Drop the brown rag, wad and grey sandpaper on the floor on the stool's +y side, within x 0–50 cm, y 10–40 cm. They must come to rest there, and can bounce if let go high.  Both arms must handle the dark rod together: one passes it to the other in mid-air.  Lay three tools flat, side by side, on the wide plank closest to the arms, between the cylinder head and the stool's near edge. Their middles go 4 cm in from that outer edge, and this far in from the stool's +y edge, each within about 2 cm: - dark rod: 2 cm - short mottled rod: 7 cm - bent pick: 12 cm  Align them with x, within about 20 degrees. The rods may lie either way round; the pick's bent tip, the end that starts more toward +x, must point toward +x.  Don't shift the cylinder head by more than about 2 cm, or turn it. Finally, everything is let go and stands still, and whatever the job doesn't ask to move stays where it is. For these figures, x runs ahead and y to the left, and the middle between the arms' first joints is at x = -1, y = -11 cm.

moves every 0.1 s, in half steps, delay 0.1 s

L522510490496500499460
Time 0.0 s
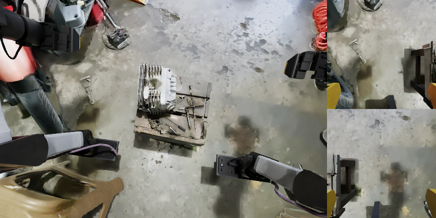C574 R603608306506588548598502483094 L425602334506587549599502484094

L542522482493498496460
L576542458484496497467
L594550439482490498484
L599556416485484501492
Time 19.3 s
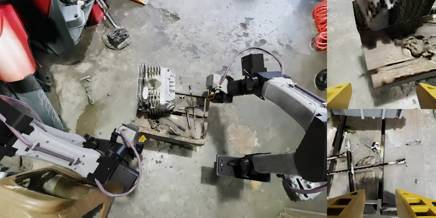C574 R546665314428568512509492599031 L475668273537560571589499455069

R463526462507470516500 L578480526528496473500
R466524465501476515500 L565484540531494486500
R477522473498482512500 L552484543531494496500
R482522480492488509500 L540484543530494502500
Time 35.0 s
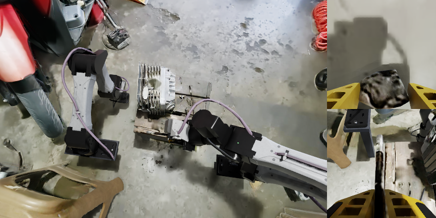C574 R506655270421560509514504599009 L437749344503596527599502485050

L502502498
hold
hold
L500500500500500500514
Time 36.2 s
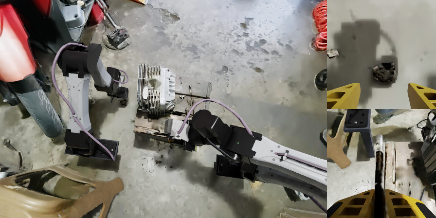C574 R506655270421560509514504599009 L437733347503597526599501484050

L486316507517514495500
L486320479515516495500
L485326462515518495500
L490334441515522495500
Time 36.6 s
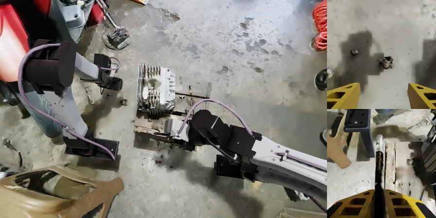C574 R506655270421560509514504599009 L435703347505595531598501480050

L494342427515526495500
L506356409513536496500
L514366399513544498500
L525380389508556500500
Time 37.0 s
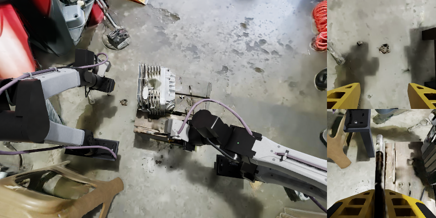C574 R506655270421560509514504599009 L435677333510594533595501469050

L533388386508566502500
L546396385506580499500
L559392391509590498500
L576398397516600489500
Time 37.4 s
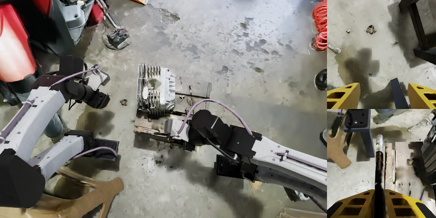C574 R506655270421560509514504599009 L439658307519596522578498437050

L585410393520606482500
L594436390520608471500
L601454392517610465500
L606472389515606456500
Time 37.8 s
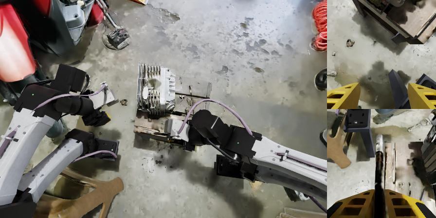C574 R506655270421560509514504599009 L451648291535593514540499408050

L607486383508602451500
L608506399503578445500
L609516416495558444500
L591518443485526454500
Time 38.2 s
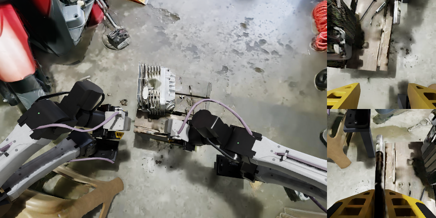C574 R506655270421560509514504599009 L471646276565576498485511402050

L575518464476504467500
L562516478474494478500
L555518480474492487500
L547522481478494496500
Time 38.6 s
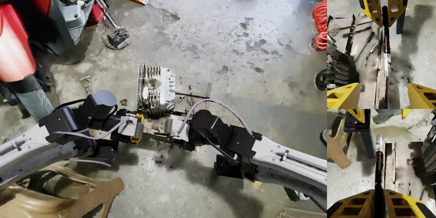C574 R506655270421560509514504599009 L483646274577563493483510402050

L542522484484494501500
L531520490489494504500
L522520492491494504500
L509516496495496505500
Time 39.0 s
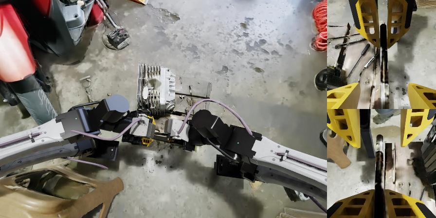C574 R506655270421560509514504599009 L492648272578561489484504401050

L499510496
L495506497
L495504497
L495502495
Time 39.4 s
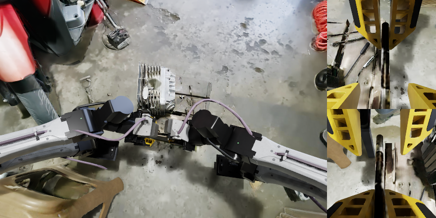C574 R506655270421560509514504599009 L493650272577563490486502401050

L495502495
L495502495
L495502495
L495502495
L495502495
L495502495
L497504495
L497504495
L497506495
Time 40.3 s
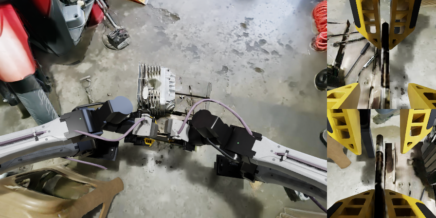C574 R506655270421560509514504599009 L493650272578562490486502401050

L499504496
L499504496
L498504498
L498504498
L498504498
L498504498
L498504498
L498504498
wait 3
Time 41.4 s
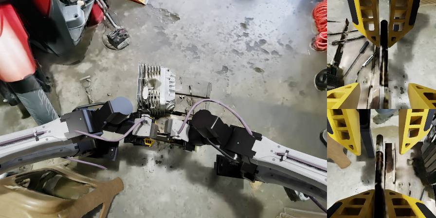C574 R506655270421560509514504599009 L492650272577563490486502401050

hold
L500498498498500498460
L500498500498500498460
L500498500500500498471
L502496502500500498489
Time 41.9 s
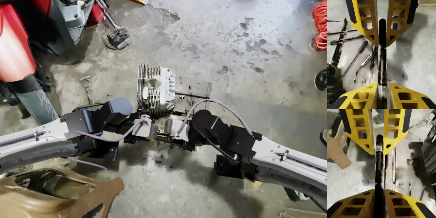C574 R506655270421560508514504599009 L492651271577563489485501401010

L502496500500500498493
L502496500500500498493
L502496500500500498493
hold
L502496500
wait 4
R500500502500500500518
R500500502500500500518
R520496502499506494514
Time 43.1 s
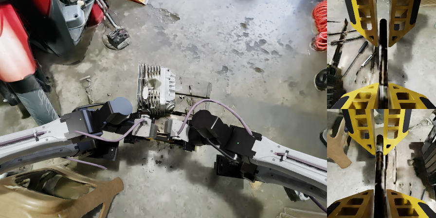C574 R506655269421560508513504599025 L492650271578562489485502401008

R538490504498512489500
R562496519493536484500
R570502537492556480500
R560524559487582483500 L495512495494490509493
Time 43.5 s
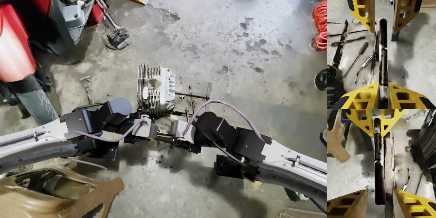C574 R513656269426566513522505598025 L492650271578562489485502401008

R544542574486598487500 L492524490488482518493
R537558579489610496500 L482542486482462529493
R538572573490616500500 L475552491480446537493
R546572564496614507500 L467556500484430540493
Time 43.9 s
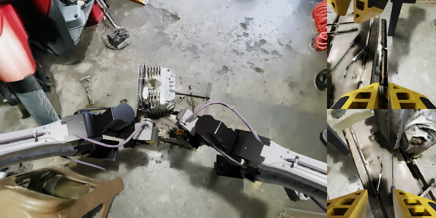C574 R518660278440570539561508578025 L491653267572568489490494401008

R551562559502612513500 L461556511489418536493
R556552548507598514500 L461544523499412526493
R555546540512586513500 L459534532505408517493
R548544526510558502500 L461522541513408507493
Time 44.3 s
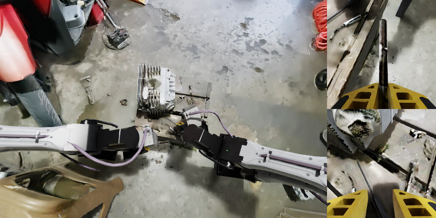C574 R522670286465566566592514536025 L485662262557582505525489404008

R542546515504538493500 L464512548517408497493
R531532506502520490500 L467500551521410488493
R520520502502512492500 L471490551524412480493
R515514499503506495500 L480482551526418473493
